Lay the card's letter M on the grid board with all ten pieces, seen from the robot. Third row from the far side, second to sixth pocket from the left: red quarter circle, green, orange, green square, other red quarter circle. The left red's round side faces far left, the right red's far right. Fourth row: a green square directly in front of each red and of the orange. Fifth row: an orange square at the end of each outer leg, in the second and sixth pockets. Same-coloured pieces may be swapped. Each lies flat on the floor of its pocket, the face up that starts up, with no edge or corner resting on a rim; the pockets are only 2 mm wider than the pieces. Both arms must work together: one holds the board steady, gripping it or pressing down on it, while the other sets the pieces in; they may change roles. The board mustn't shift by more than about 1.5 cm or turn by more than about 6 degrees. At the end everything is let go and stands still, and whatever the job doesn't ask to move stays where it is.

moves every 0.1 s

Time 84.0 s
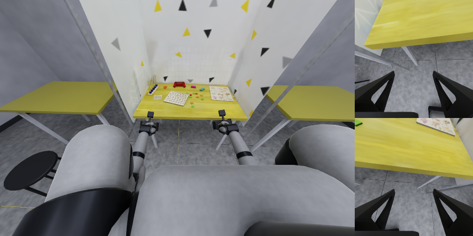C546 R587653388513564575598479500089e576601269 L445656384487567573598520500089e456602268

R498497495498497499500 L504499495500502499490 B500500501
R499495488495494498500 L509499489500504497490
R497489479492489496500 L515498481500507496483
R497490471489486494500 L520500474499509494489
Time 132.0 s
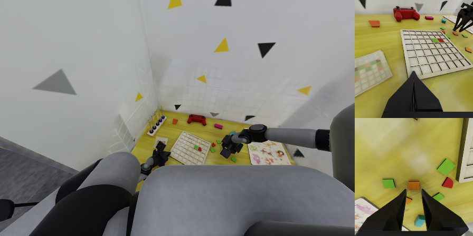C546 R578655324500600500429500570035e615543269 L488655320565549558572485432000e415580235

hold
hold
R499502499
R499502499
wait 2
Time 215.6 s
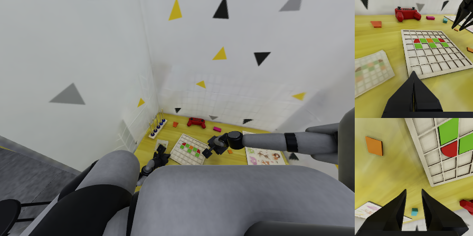C547 R564653325511599508443500582035e611546276 L489659319564549560573486433000e424581230

R528500501499511504500 L501501498
R529500500498511503500 L501501498
R531502499497514505500 L501501498
R527501501498511503500 L501501498
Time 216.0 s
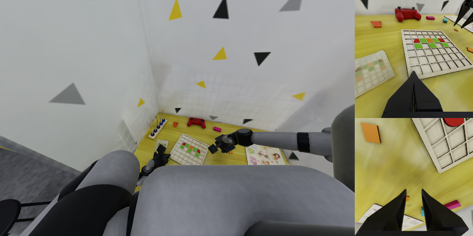C547 R575653327506600505458498591035e614544273 L489659319564549560573486433000e424581230

R531502500498511501500 L501501498
R525503499498512504500 L501501498
R525502501499511504500 L501501498
R526503499498510502500 L501501498
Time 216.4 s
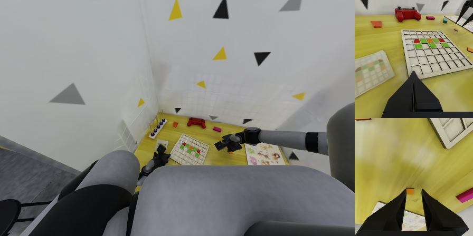C547 R585654328503600503472498596035e616542270 L489659319564549560573486433000e424581230

R518504498498508502500 L501501498
R513504499498506502500 L500501498
R510503499499505502500 L500501498
R507504499499503501500 L501501498
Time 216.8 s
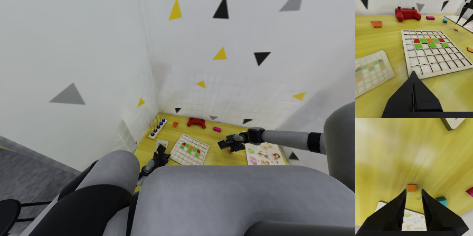C547 R589656328501600501479499598035e617543270 L489659319564549560573486433000e424581230

R503506499 L501501498
R500508499 L501501498
R498506500 L501501498
R496505501 L501501498
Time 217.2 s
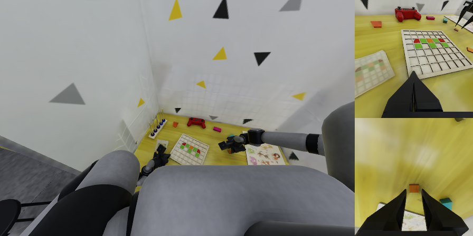C547 R591658327501600500480501598035e616544270 L489659319564549560573486433000e424581230

R498505501 L501501498
R498504501 L501501498
R497502500 L501501498
R498500502 L501501498
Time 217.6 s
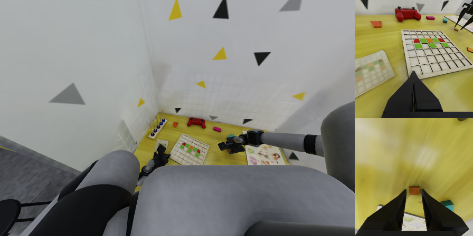C547 R590660327501600499480501598035e616545270 L489659319564549560573486433000e424581230

R499499502 L501501498
R499499502 L501501498
R499499501 L501501498
L501501498
L500501498
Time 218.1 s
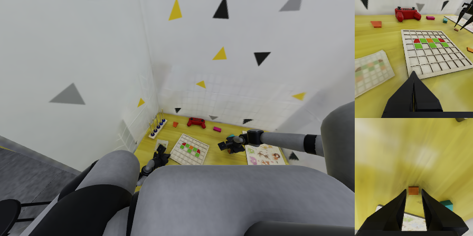C547 R590659327501600500480500598035e616545270 L489659319564549560573486433000e424581230

L501501498
R499502500 L501501498
R499504499 L501501498
R499506498 L501501498
R499506499 L501501498
